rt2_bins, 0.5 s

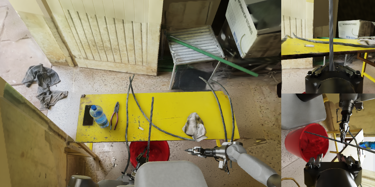R 309 -258 595, 19 76 -62, 20 59 78, 43. L 364 -13 514, 90 -40 -14, -40 -92 7, 12. Camera 40 20 1912, 47 0 -88, -3 -100 -2

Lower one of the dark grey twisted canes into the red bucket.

0 128 128 128 128 128 128 126 131 135 99 127 132 134 255
